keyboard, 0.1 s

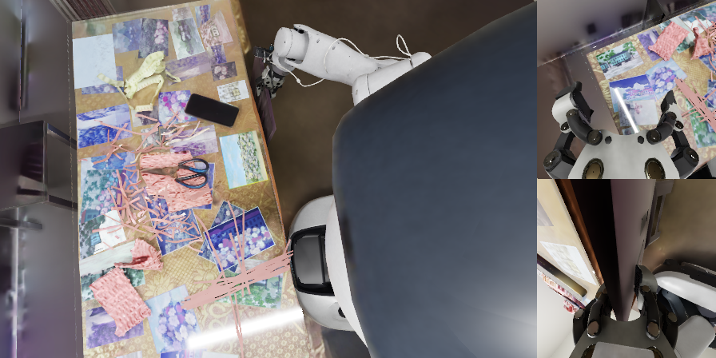R -23 919 588, -41 91 -8, 89 42 17, 27. L -213 694 -355, -79 59 17, 23 2 97, 121. Camera 891, 0 96 28, 100 0 0

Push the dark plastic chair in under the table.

R> z12
